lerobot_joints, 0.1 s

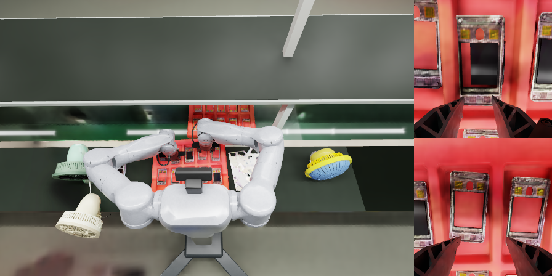R joints -12 -66 -15 -89 160 21 -69, 382 -24 70, 1 -1 -100, 3 -100 1, 45. L joints 27 -41 4 -103 -146 27 68, 338 154 37, 0 0 -100, 5 -100 0, 29. Camera -165 -48 1275, 47 1 -88, 0 -100 -1
{"right_j1.pos": -12.5, "right_j2.pos": -66.4, "right_j3.pos": -14.6, "right_j4.pos": -89.3, "right_j5.pos": 159.9, "right_j6.pos": 21.0, "right_j7.pos": -69.2, "right_grip.pos": 55, "left_j1.pos": 26.8, "left_j2.pos": -41.1, "left_j3.pos": 4.2, "left_j4.pos": -103.3, "left_j5.pos": -146.3, "left_j6.pos": 26.5, "left_j7.pos": 68.0, "left_grip.pos": 35}

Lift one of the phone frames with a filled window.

{"right_j1.pos": -12.5, "right_j2.pos": -66.4, "right_j3.pos": -14.6, "right_j4.pos": -89.3, "right_j5.pos": 159.9, "right_j6.pos": 21.0, "right_j7.pos": -69.1, "right_grip.pos": 54, "left_j1.pos": 26.2, "left_j2.pos": -41.3, "left_j3.pos": 5.4, "left_j4.pos": -103.2, "left_j5.pos": -146.3, "left_j6.pos": 26.0, "left_j7.pos": 67.4, "left_grip.pos": 34}
